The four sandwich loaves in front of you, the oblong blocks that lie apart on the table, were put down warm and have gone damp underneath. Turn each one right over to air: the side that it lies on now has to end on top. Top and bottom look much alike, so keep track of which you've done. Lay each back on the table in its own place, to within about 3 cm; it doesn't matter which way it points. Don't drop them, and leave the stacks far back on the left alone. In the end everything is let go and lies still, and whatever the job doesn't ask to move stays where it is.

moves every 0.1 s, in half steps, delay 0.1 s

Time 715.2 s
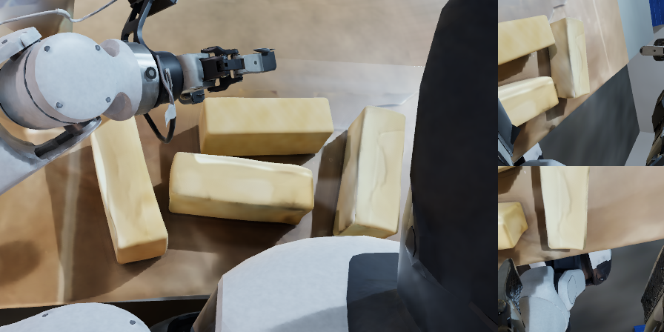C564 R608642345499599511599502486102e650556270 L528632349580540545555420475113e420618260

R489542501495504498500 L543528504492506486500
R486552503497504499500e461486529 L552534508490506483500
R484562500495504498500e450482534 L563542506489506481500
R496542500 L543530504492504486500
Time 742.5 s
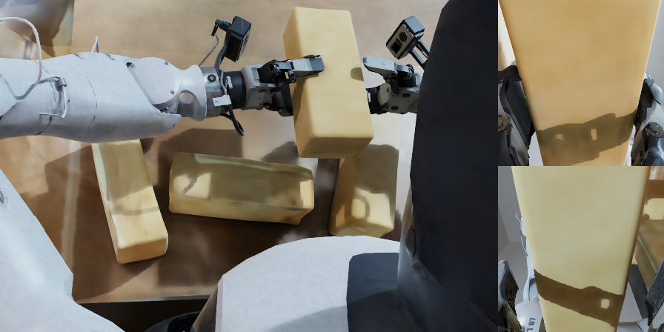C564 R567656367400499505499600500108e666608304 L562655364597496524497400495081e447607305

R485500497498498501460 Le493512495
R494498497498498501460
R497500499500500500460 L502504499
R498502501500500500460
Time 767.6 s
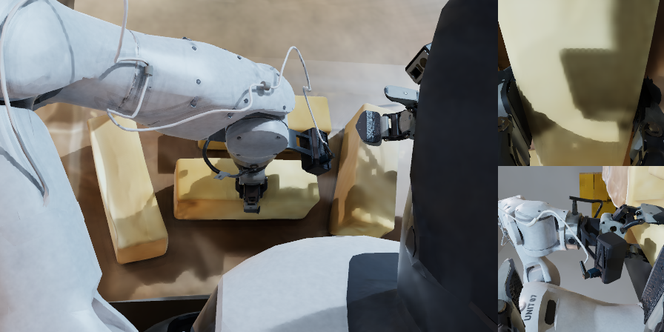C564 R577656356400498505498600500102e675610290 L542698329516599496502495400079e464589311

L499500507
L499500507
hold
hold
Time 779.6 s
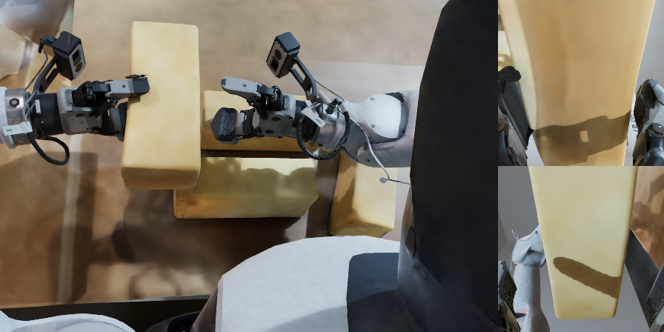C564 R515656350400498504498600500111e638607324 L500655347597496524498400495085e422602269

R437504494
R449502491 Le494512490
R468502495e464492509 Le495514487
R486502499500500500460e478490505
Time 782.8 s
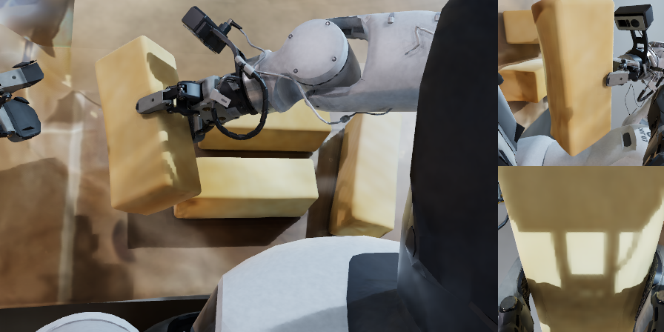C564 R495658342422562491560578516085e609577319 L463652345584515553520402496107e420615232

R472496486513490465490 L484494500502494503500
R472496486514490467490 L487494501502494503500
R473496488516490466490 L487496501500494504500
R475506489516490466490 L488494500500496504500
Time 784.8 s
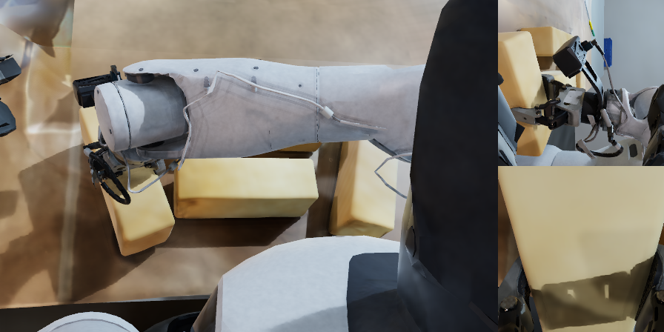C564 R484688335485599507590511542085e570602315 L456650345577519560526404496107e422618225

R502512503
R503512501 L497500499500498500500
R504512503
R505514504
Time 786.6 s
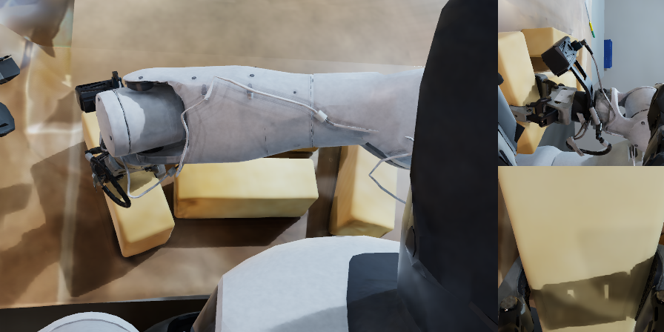C564 R484693335486599507590510541085e569606316 L455650345577519561526404497107e422618225

R500504500502500499512
R500502500500500500510
hold
hold
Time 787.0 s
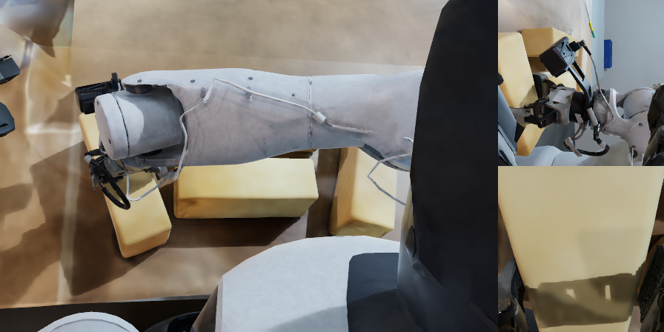C564 R484693335486599508590509542095e569607316 L455650345577519561526404497107e422618225

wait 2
R503478501
R503454501
R503436505e502434487
R505432504e504426482
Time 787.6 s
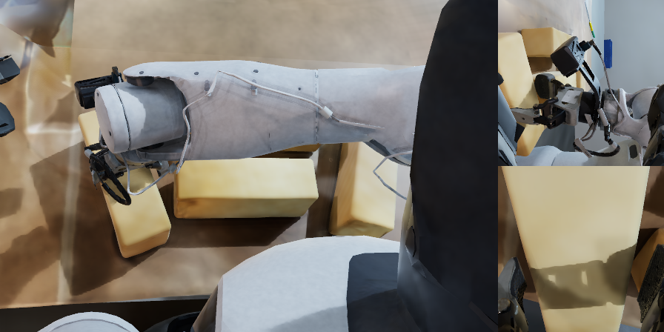C564 R485688335486599506591510541096e571603316 L455650345577519561526404497107e422618225

R518416513505504504500
R526406506500508509500
R542408506497512511500e572428510
R557416503496514514500e584424506
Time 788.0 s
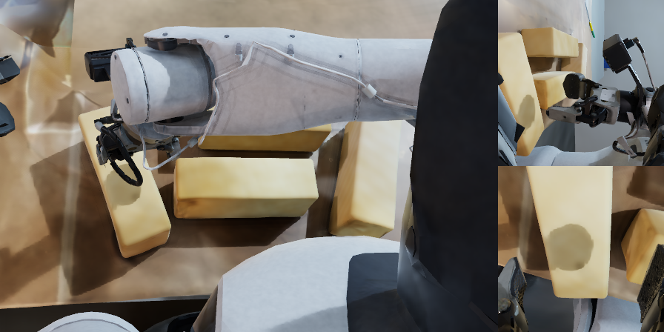C564 R489671336482598506592514537096e578590316 L455650345577519561526404497107e422618225

R568432511498512513500
R567446509497510511500
R539474501498506505500e545468495
R511492499e508478489
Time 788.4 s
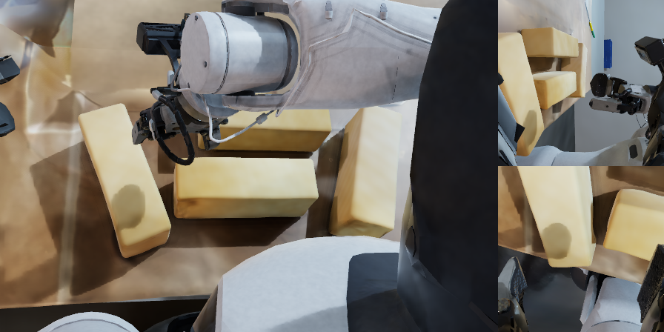C564 R502659337475597505593523528096e594580318 L455650345577519561526404497107e422618225

hold
hold
hold
hold
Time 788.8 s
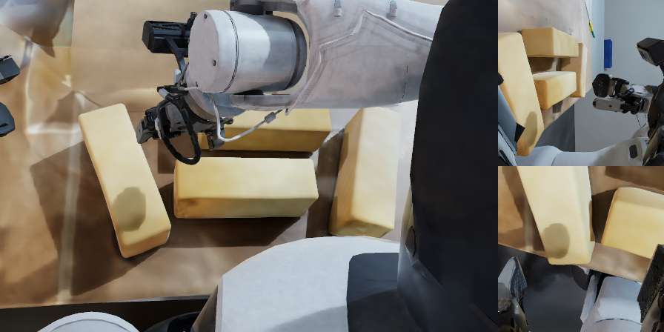C564 R503658337474596506593523528096e595578317 L455650345577519561526404497107e422618225

hold
hold
hold
hold
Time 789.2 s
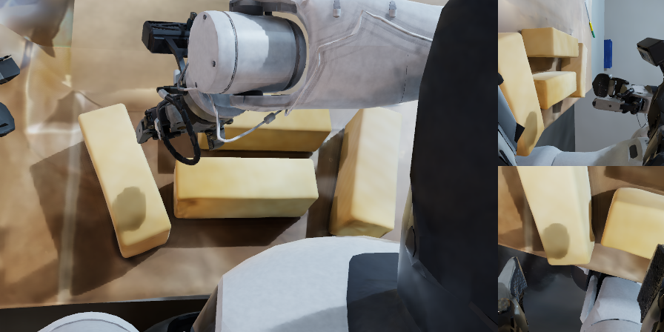C564 R503658337475597506593523528096e595577317 L455650345577519561526404497107e422618225

hold
hold
hold
hold
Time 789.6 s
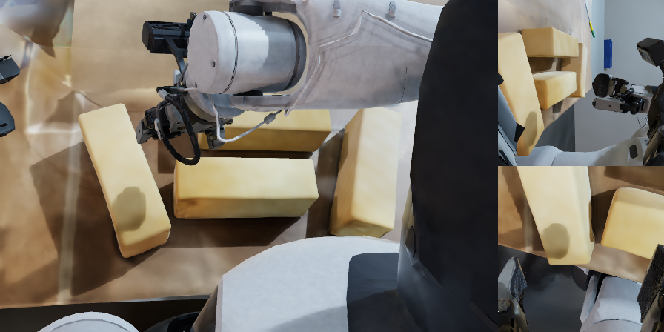C564 R503658337475597506593523528096e595577317 L455650345577519561526404497107e422618225

hold
hold
hold
hold
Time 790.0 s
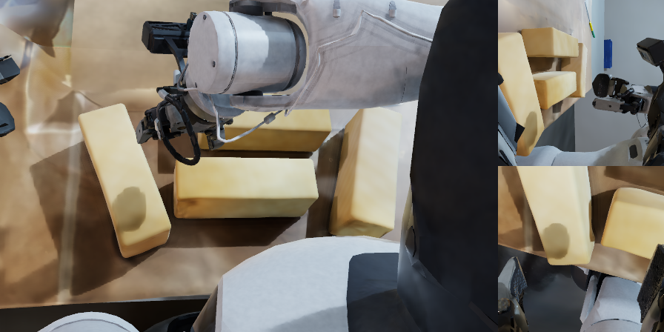C564 R503658337475597506593523528096e595577317 L455650345577519561526404497107e422618225

done
